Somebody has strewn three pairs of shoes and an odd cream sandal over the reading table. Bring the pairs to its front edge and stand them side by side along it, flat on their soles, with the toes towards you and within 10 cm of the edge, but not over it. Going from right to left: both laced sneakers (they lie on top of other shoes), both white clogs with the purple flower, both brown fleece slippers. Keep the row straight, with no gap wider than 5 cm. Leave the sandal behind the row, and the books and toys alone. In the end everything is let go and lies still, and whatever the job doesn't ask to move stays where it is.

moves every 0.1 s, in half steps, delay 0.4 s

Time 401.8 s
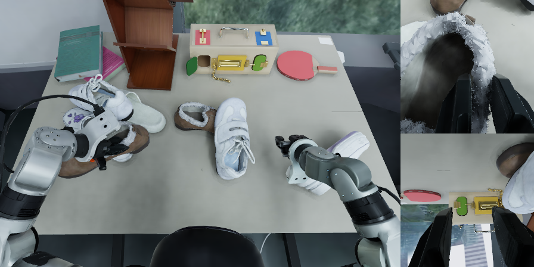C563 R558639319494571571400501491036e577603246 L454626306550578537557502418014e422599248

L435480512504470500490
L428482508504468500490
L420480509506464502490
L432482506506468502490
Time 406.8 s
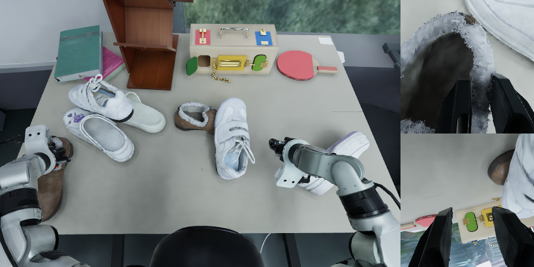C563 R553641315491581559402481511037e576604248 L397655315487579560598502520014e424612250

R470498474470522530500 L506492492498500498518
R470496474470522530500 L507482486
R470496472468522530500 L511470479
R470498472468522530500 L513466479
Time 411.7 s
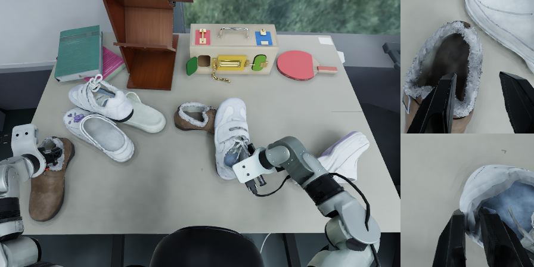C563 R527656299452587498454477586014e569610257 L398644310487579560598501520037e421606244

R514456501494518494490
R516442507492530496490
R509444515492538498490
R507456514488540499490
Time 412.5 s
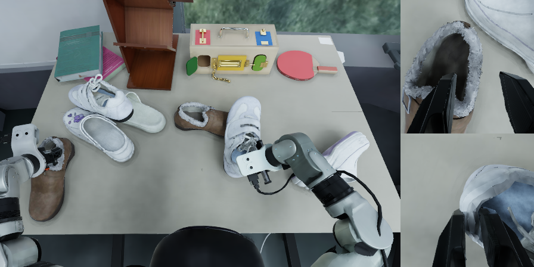C563 R531650299456590499470487594014e571605256 L398644310487579560598501520037e421606244

R503484522488544501490
R504484526488544501490
R502486530490544503490
R502486532492546502490
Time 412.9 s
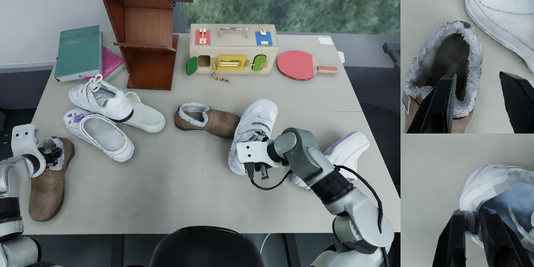C563 R532648300458591500494497600014e570603257 L398644310487579560598501520037e421606244

R500484534492546504490
R498478540496546506490
R497476544498546506490
R499474546500546506490
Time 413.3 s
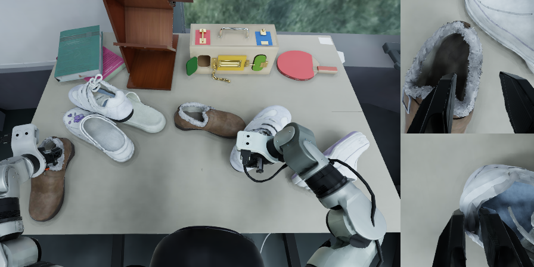C563 R532648303458591502520507598014e567603260 L398644310487579560598501520037e421606244

R497472548502546508490
R495468548505546510490
R493466551507546510490
R491462553509546510490
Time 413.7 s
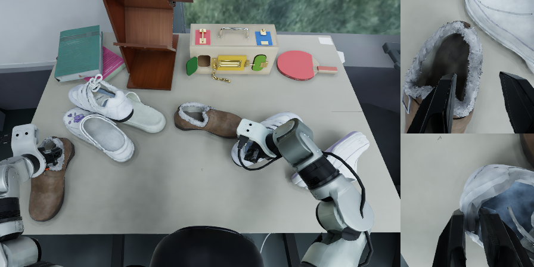C563 R532647309458590508546513588014e563603263 L398644310487579560598501520037e421606244

R489460555511546511490
R489460555511546511490
R487460553513544511490
R483460553515542511490
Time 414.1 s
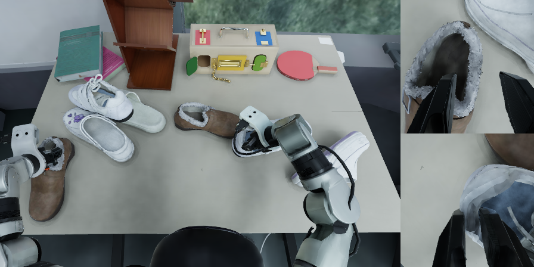C563 R531645316458588520568516571014e559603267 L398644310487579560598501520037e421606244

R483458551515542511490
R481458551515542511490
R481456545513542511490
R481456543513540511490
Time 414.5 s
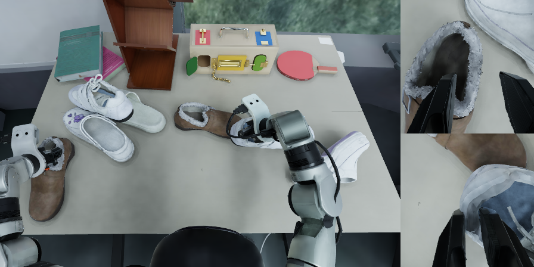C563 R529642325461585535584518550014e552604270 L398644310487579560598501520037e421606244

R478458537511538509490
R478460535511536509490
R480458533511538509490e480496503
R482458531509540510490e480496503
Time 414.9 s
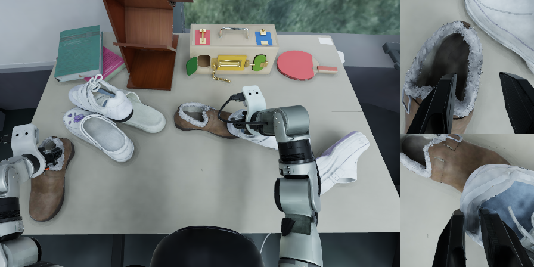C563 R526640332467582548594522527014e546605272 L398644310487579560598501520037e421606244

R483460525505542510490
R479462517503542510490
R495464514500544508490
R507466512500544508490
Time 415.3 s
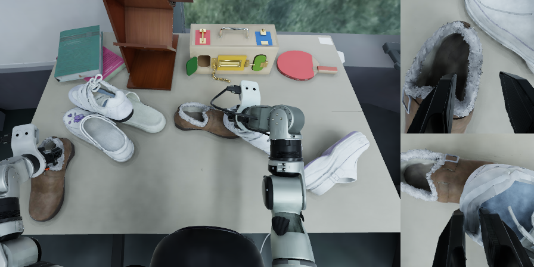C563 R523638336477580555597525505014e541606273 L398644310487579560598501520037e421606244

R522476505498544506490
R528482502496544506490
R538492498494544506490
R546496495494544504490
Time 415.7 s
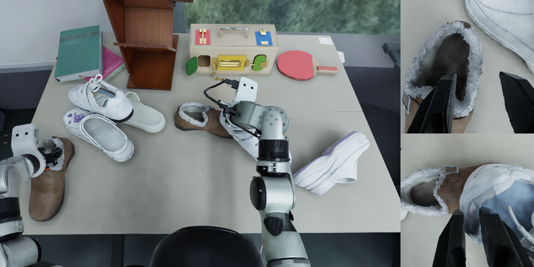C563 R521637337487582556593529479014e536608273 L398644310487579560598501520037e421606244

R552500491494542504490
R559500488496542502490
R561506484496540500490
R555506485496536498490
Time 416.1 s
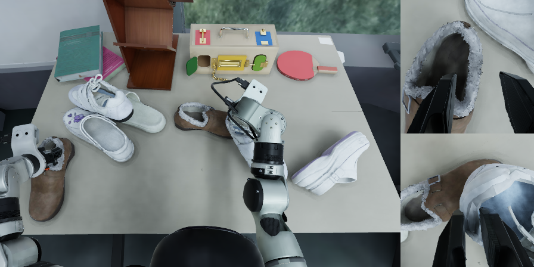C563 R526638336498586551582530452014e534611273 L398644310487579560598501520037e421606244

R543502487498528498490
R535500490500520496490
R530500492502514494490
R524498495504510494490
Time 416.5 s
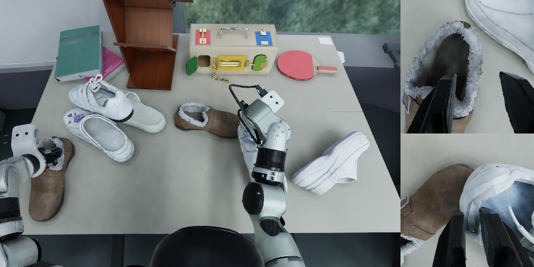C563 R536643332508590543566528430014e534616271 L398644310487579560598501520037e421606244

R520494499504506494490
R518490499504504492490
R518492499504504492490
R518492499504506492490
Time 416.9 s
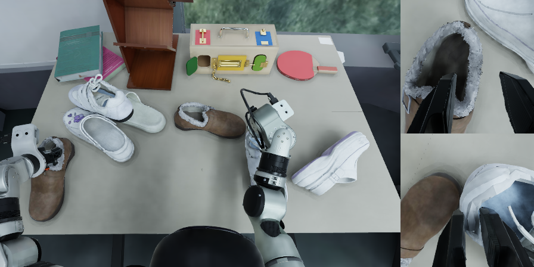C563 R542647328511592538556525421014e535619270 L398644310487579560598501520037e421606244

R518490501504504492490
R516490501504504492490
R512488503506502492490
R510484505506502492490
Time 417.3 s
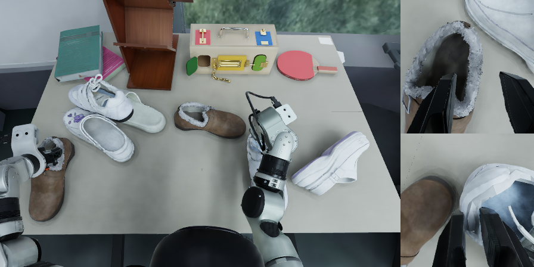C563 R544649327512593536553524419014e534621270 L398644310487579560598501520037e421606244

R504480508506498492490
R504480508506498492490
R504480508506498492490
R505478510508498492490
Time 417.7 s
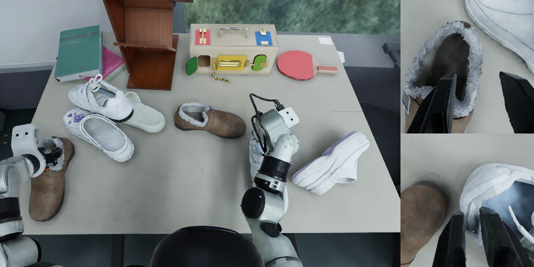C563 R546651326513593534550524417014e534622270 L398644310487579560598501520037e421606244

R503480510508498492490
R500484508506498494490
R500490504
R500494502
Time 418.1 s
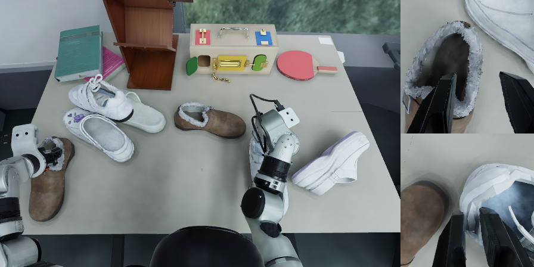C563 R546651326514593534550523417014e534622269 L398644310487579560598501520037e421606244

hold
hold
hold
R506508492498506500490 L517492519504512502532
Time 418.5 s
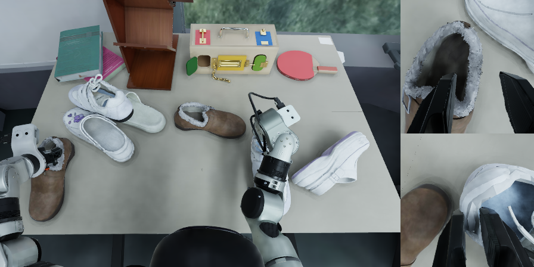C563 R547649326516592536552523418014e534621270 L398644310487579560598501520037e421606244

R511518481498510500490 L534484538506524504532
R511530483498510500490 L547478549506532508518
R509538489498506500490 L549480549505534510500
R508538494 L549482545505536512500
